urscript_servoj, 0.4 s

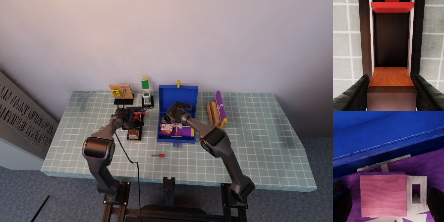R joints 41 132 -102 -16 57 67, 398 -7 39, 25 -6 -97, -30 -96 -1, 80. L joints -8 101 -60 -3 44 -8, 332 244 71, 13 -1 -99, 0 -100 0, 44. Camera -126 20 1053, 50 3 -86, 2 -100 -2
servoj([0.7174, 2.2993, -1.7856, -0.2750, 0.9953, 1.1680]) # right
rq_move(48) # right
servoj([-0.1426, 1.7704, -1.0399, -0.0442, 0.7753, -0.1372]) # left
rq_move(141) # left

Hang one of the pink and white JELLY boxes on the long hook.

servoj([0.7175, 2.3063, -1.7866, -0.2846, 1.0053, 1.1700]) # right
rq_move(84) # right
servoj([-0.1421, 1.7704, -1.0374, -0.0442, 0.7712, -0.1359]) # left
rq_move(153) # left
